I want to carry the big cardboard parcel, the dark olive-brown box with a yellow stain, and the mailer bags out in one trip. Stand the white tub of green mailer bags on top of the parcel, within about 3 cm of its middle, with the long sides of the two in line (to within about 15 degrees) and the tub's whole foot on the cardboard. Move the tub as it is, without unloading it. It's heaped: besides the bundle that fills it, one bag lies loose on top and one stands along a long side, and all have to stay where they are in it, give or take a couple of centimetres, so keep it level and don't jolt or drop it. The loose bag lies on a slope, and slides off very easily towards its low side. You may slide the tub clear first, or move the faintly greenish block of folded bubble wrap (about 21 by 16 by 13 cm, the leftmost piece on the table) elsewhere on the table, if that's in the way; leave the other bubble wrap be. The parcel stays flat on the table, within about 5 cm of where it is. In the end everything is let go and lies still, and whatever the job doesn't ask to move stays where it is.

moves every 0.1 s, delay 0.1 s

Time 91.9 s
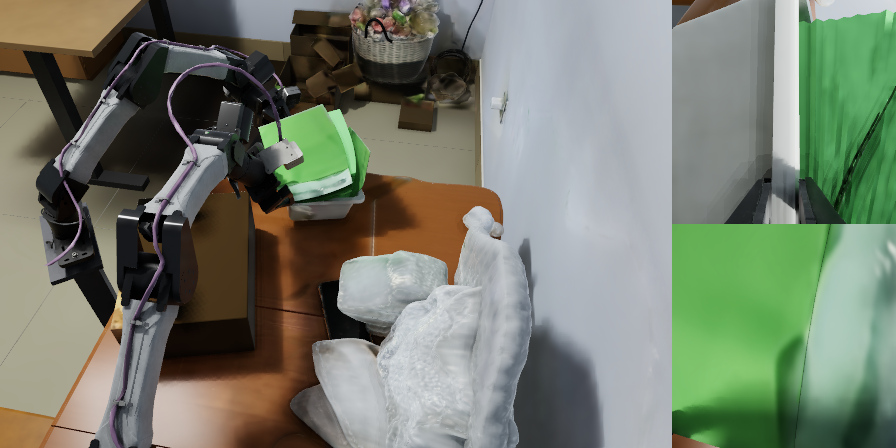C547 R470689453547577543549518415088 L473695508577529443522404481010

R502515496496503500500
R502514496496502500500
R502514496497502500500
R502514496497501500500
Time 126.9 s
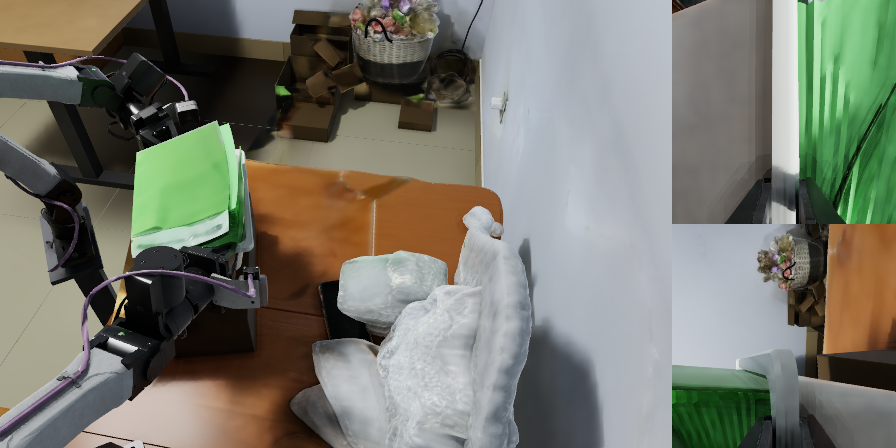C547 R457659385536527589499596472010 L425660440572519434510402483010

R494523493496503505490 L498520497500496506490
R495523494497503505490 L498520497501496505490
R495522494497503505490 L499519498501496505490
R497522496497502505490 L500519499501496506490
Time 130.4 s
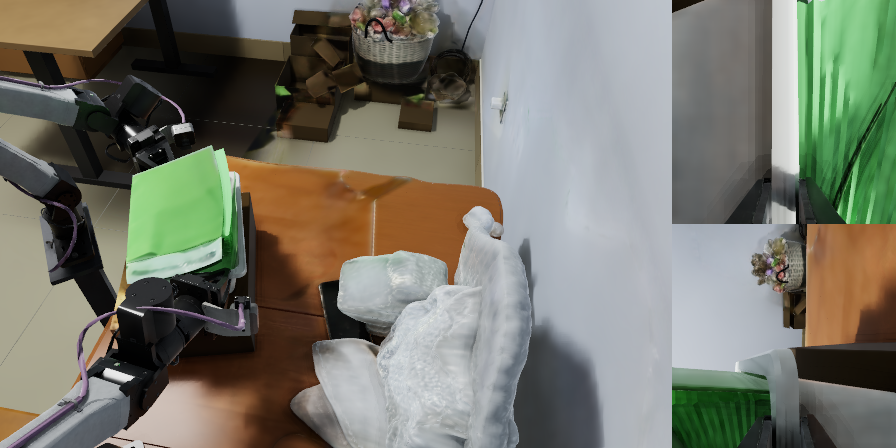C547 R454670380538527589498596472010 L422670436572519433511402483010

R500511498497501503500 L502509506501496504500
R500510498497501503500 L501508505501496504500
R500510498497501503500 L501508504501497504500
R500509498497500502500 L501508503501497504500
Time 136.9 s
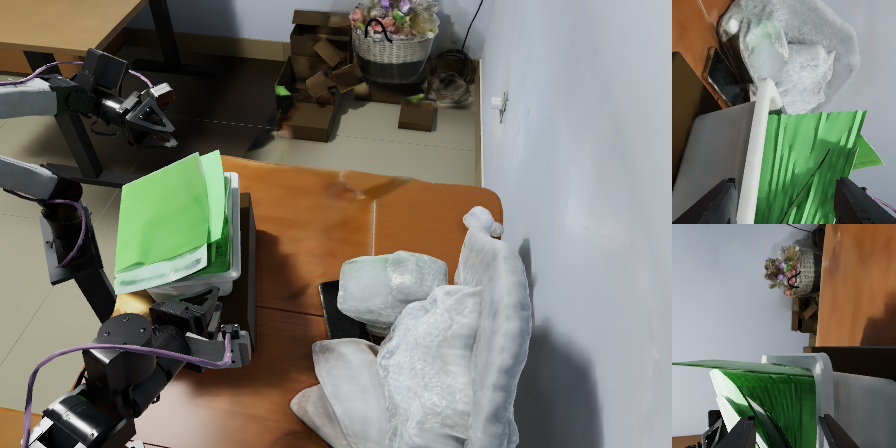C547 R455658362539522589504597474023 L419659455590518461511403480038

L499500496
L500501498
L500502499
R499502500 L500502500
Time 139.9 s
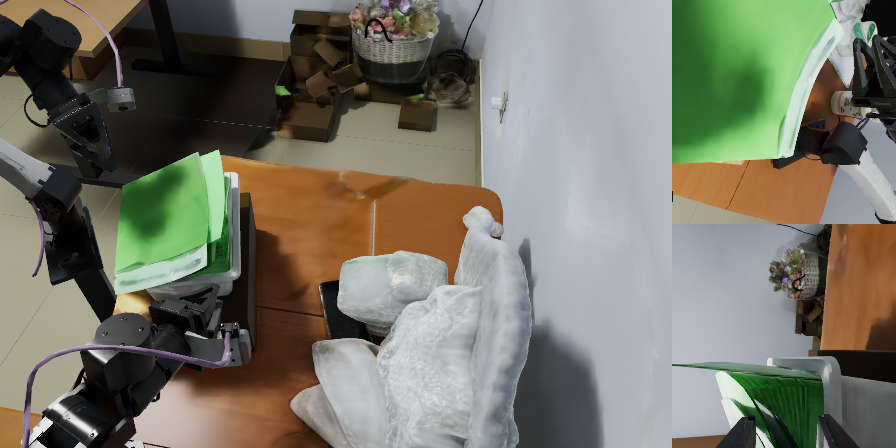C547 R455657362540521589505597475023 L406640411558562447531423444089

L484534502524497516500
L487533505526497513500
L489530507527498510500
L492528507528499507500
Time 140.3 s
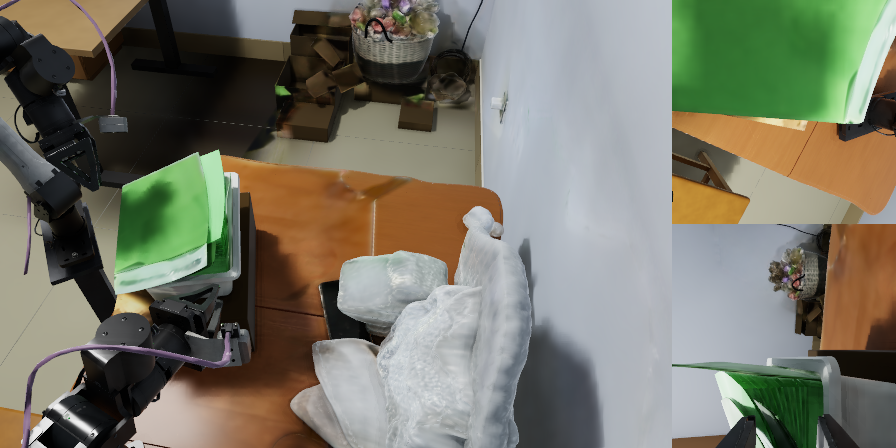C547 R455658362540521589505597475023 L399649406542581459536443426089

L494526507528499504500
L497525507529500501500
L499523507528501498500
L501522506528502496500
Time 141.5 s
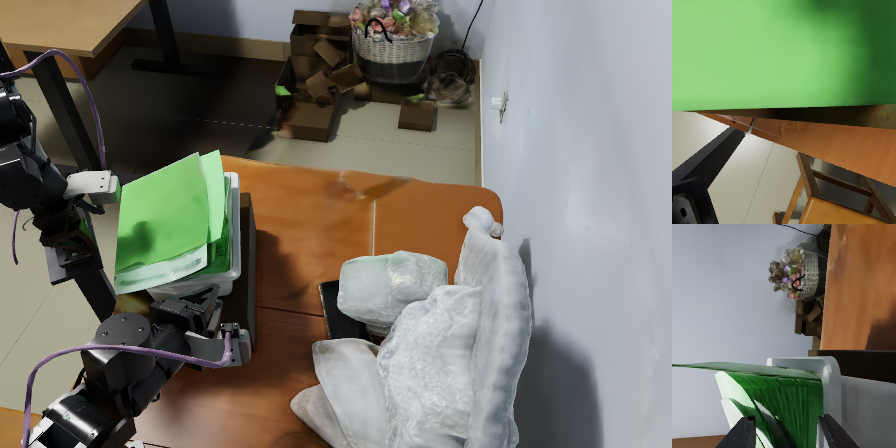C547 R455658362540521589505597475023 L397667399537593505519497402089

L507512505507499496500
L508511507506499496500
L509511509506499497500
L510509509506498497500
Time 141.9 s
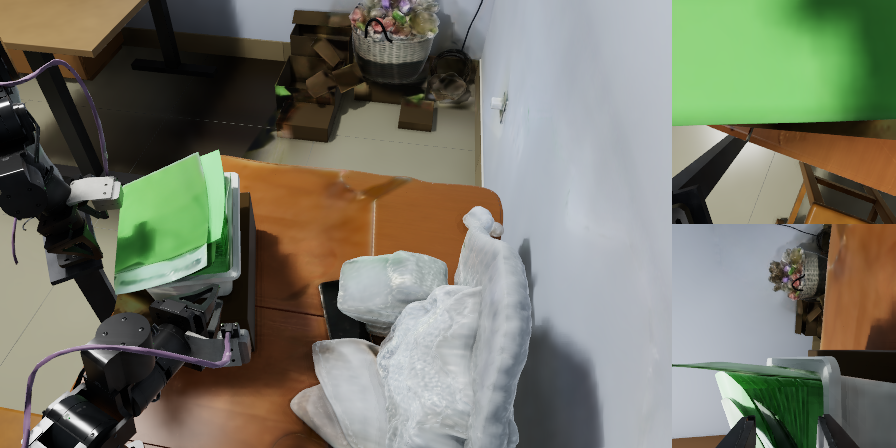C547 R455658362540521589505597475023 L398669398538592506519499402089

L508508509506498497500
L507507510506498497500
L505507511506498497500
L504507512506498498500
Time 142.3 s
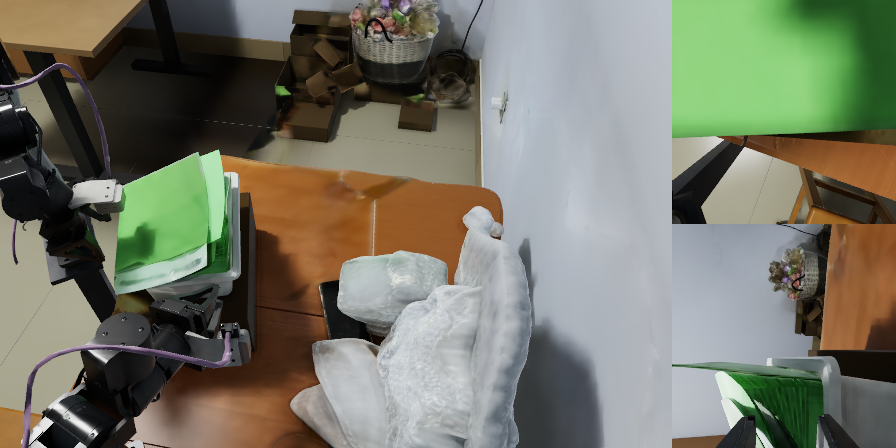C547 R455658362540521589505597475023 L399670397539592506518498402089

L504506512506498498500
L504506512506498498500
L503504510505498498500
L502503507503499499500
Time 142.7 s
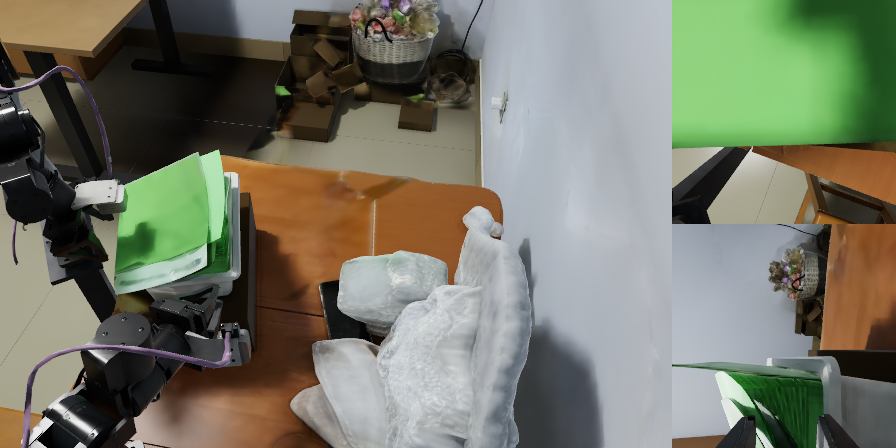C547 R455658362540521589505597475023 L400671399540591509519501402089

L502501504
L501500502
hold
hold
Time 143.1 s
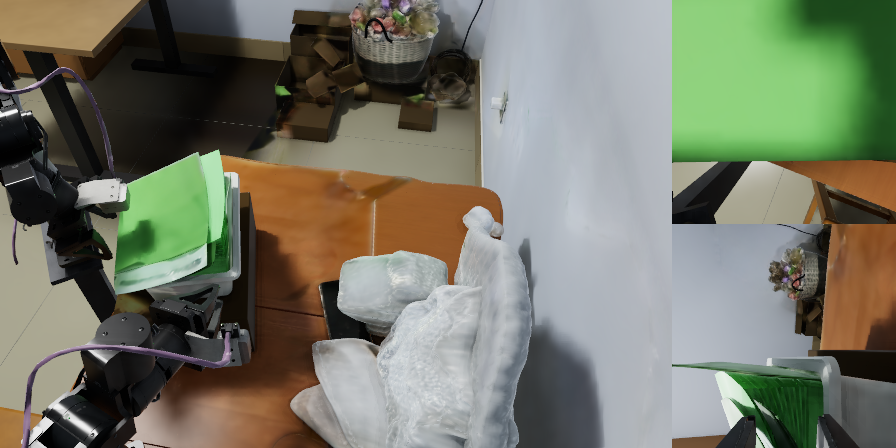C547 R455658362540521589505597475023 L401671400540591511520503402089

hold
L501500499500499500500
L503500500
L506500501
L508500501
L508499500
L508498499
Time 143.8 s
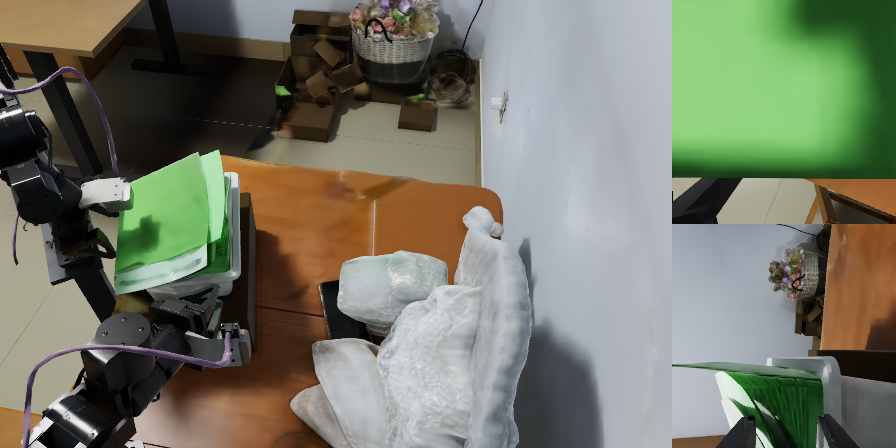C547 R455658362540521589505597475023 L402672401540591512521504402089

L507497500500503500500
L507495500500504500500
L507494500499505500500
L508492499499505499500
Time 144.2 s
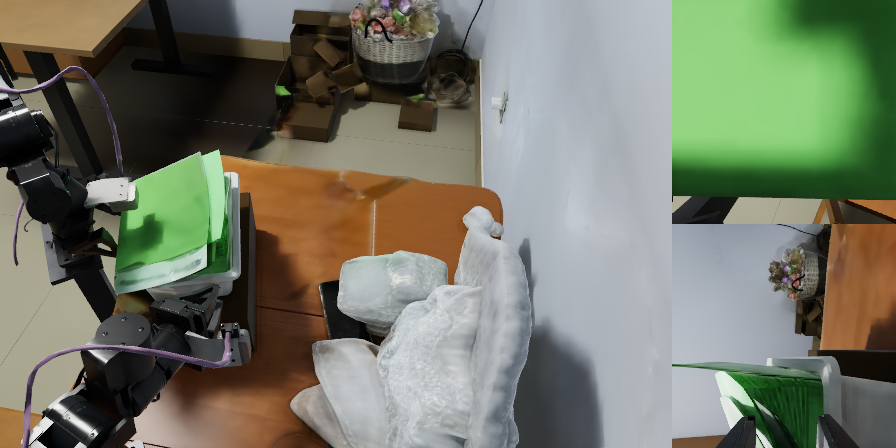C547 R455658362540521589505597475023 L403672403540591514519506402089

L508491498498505499500
L508490498498505499500
L507490497498505499500
L507490497497504498500
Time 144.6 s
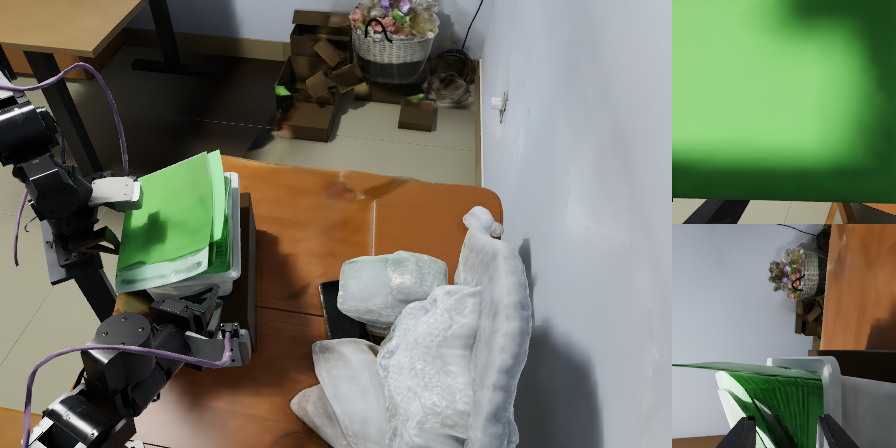C547 R455658362540521589505597475023 L405672404539591514515509401089

L506490496497504498500
L505491495496503498500
L504491495496502498500
L504491494496501498500
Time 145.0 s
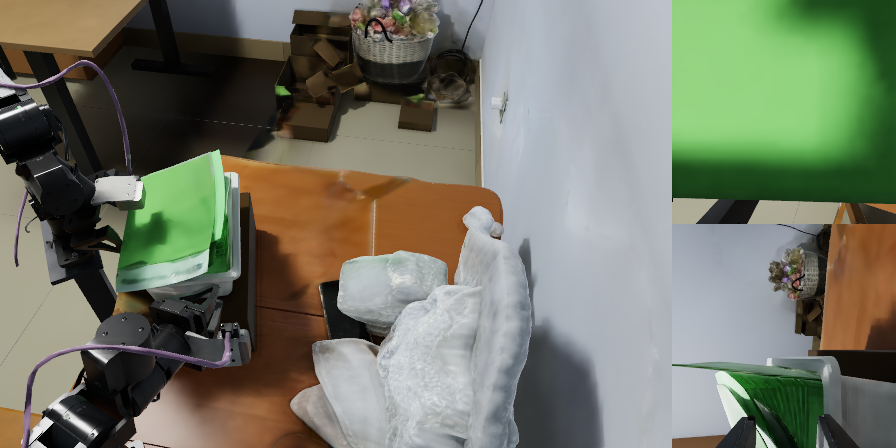C547 R455658362540521589505597475023 L406671405539591514512510401089

L503491494495501498500
L503491494495501498500
L502493495496501499500
L502495496497500499500
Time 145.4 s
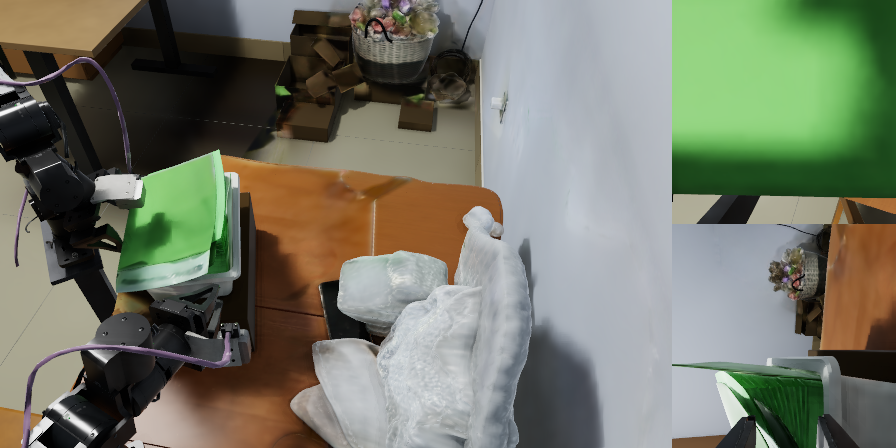C547 R455658362540521589505597475023 L406670404540591512511509401089

L501498497
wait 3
L499500499
L498500499
L497501499
L495501499
L495502500
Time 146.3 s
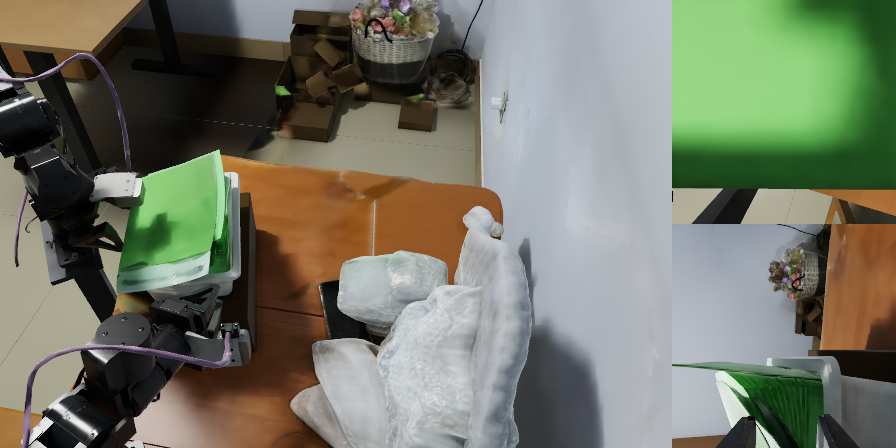C547 R455658362540521589505597475023 L407669403541591510511506401089

L495502500
L495503501
L495503501
L495504502
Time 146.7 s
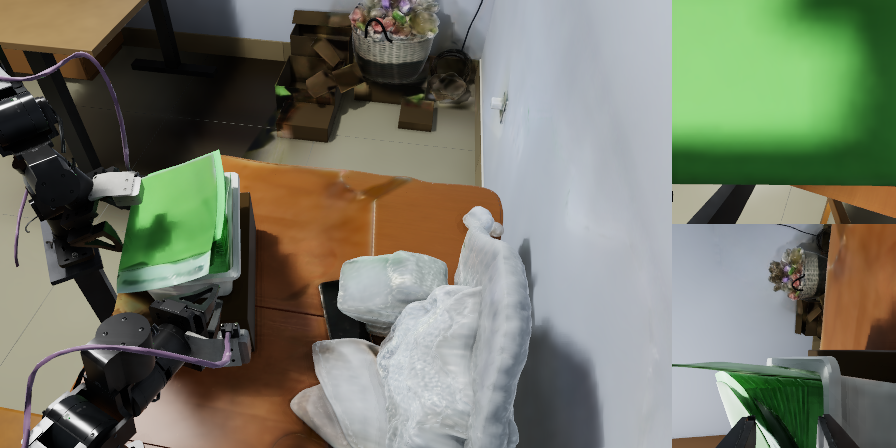C547 R455658362540521589505597475023 L407669403541591509512505401089

L495504502
L495504502
L495504503
L496504504
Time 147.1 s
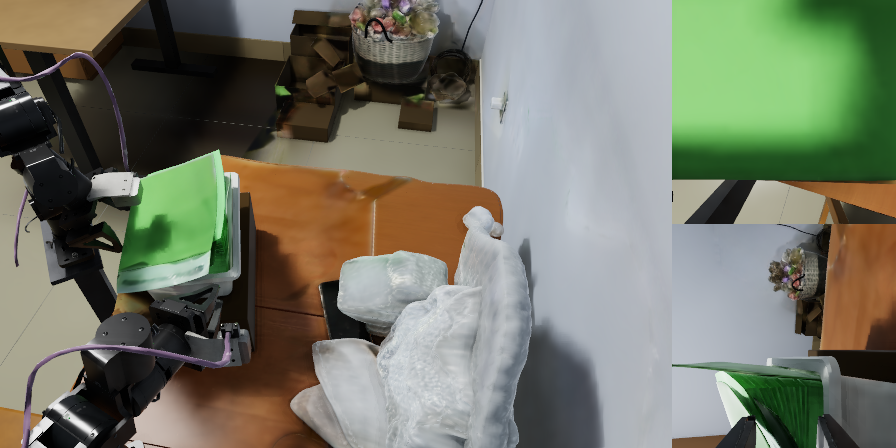C547 R455658362540521589505597475023 L406669402542591509512504401089

L497503505
L498502504
L499501503
L500501502
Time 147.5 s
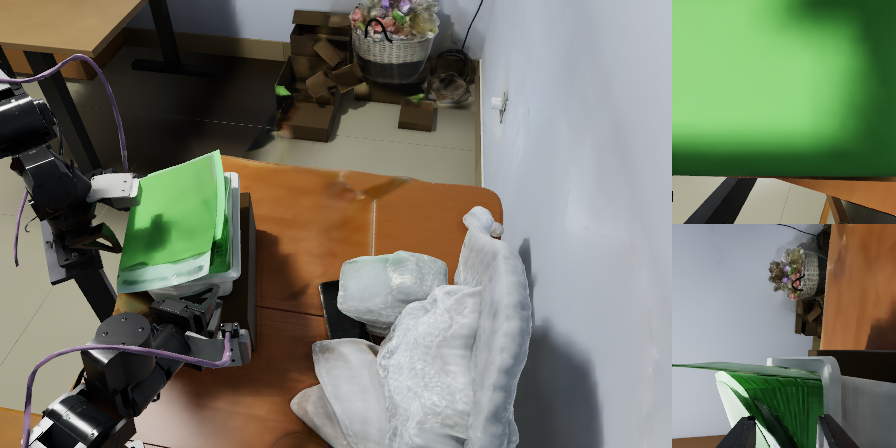C547 R455658362540521589505597475023 L406669403541591509512505401089

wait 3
L496501500
L492501499
L484500499
L480497499
L485497501
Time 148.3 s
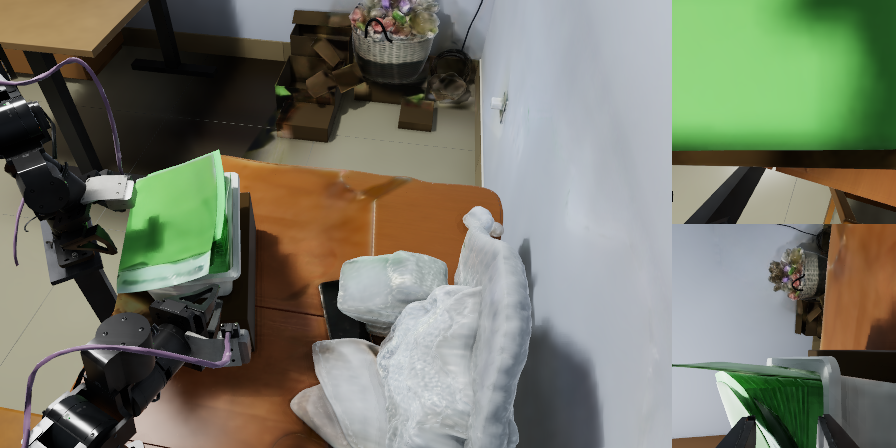C547 R455658362540521589505597475023 L403670402541591510510506401089

L485493503
L483490505
L483485504
L486481504
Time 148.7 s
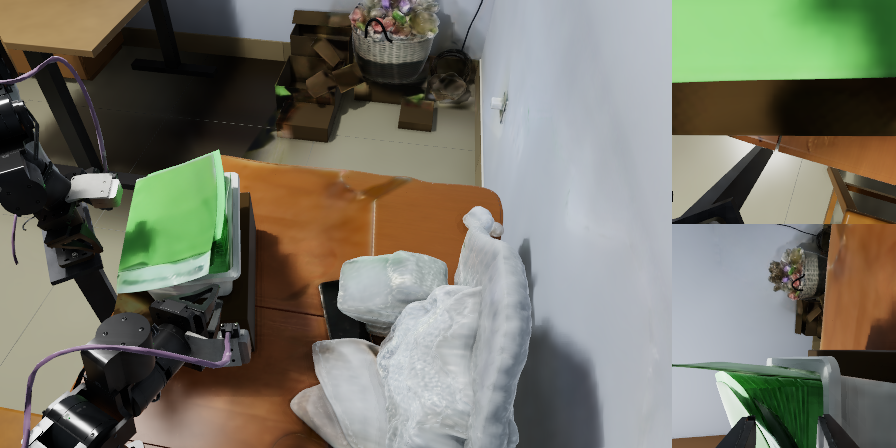C547 R455658362540521589505597475023 L397668402541591510510507401089

L494483503
L497489502
L499494501
L500495500
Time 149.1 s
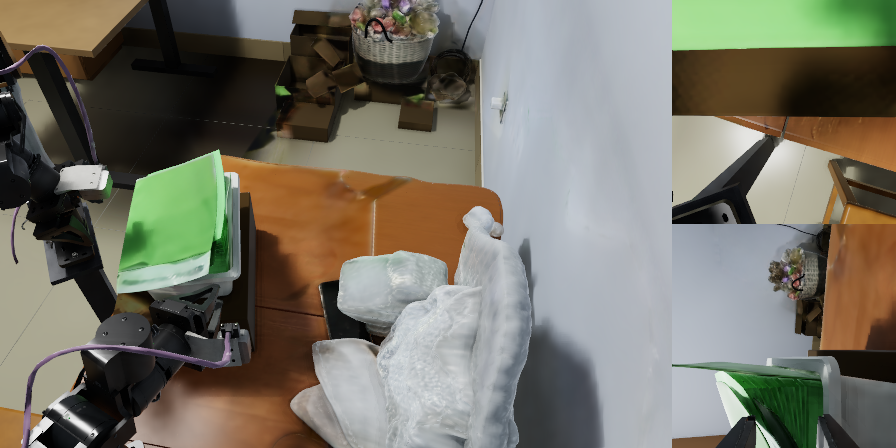C547 R455658362540521589505597475023 L394665403541591511511507401089

L501495499
L501495498
L501495498
L501496499
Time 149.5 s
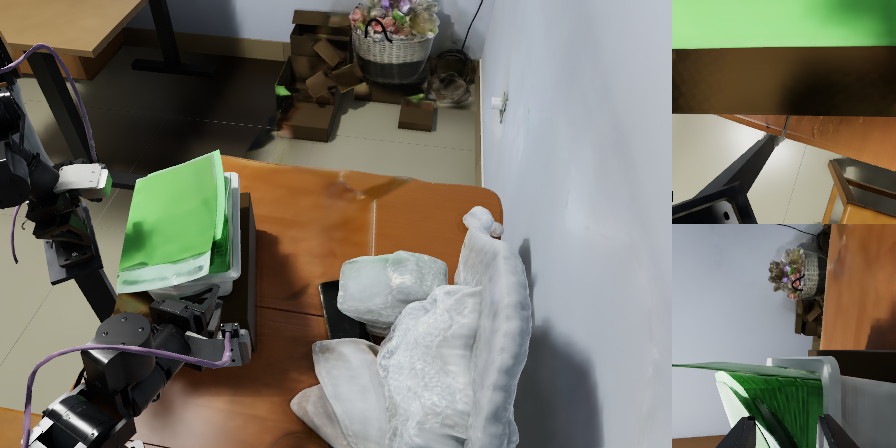C547 R455658362540521589505597475023 L394665403541591511512506401089

L500499499
hold
hold
hold
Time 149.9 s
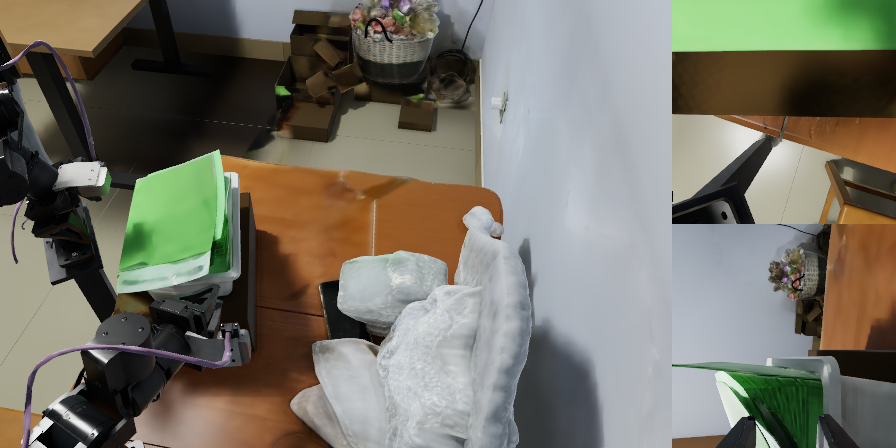C547 R455658362540521589505597475023 L394664403541591510512506401089

hold
hold
hold
hold
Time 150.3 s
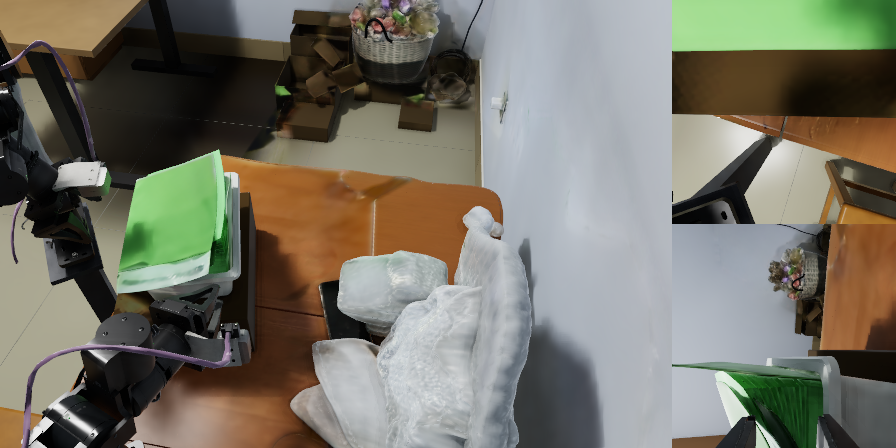C547 R455658362540521589505597475023 L394664403541591510512506401089

hold
hold
hold
hold
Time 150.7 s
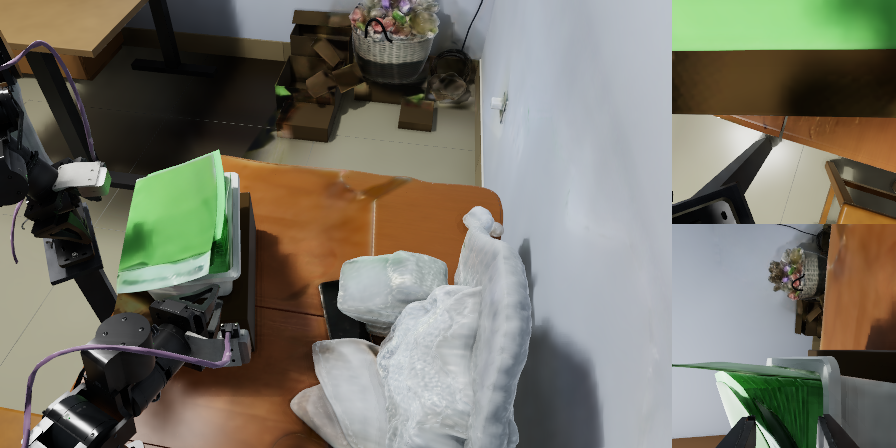C547 R455658362540521589505597475023 L394664403541591510512506401089

hold
hold
hold
hold
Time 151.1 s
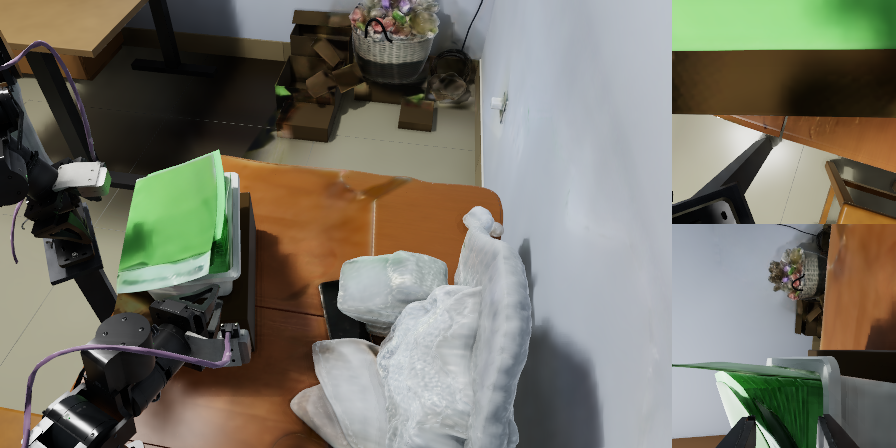C547 R455658362540521589505597475023 L394664403541591510512506401089

done
